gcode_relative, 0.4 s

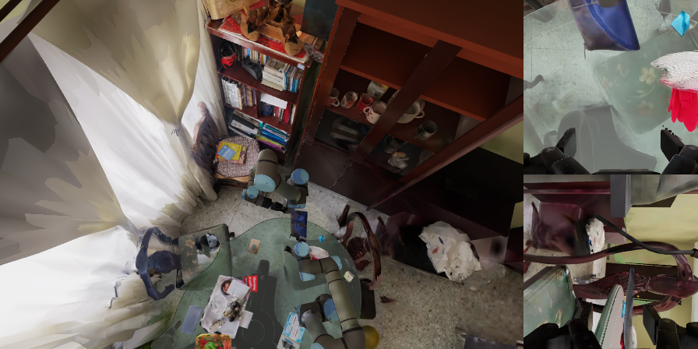R 120 -250 17, -85 49 -18, -19 4 98, 55. L 136 62 186, 0 0 -100, -85 53 0, 88. Camera 366 152 2058, -6 -32 -94, -98 19 0

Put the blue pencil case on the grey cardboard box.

T1 G91 G1 X-6.7 Y6.4 Z2.1 A-0.7 B1.7 C-0.5 S55.3
